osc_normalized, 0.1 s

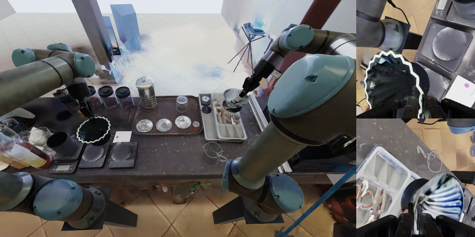R 437 -350 280, -27 46 -85, -43 73 53, 6. L 315 368 238, -50 -22 -84, 77 33 -54, 6. Camera -106 -4 772, 63 -3 -78, -3 -100 1

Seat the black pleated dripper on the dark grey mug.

[0.000, 0.000, 0.000, 0.000, 0.000, 0.000, 1.00, 0.012, 0.191, 0.009, 0.000, 0.000, -0.007, 1.00]
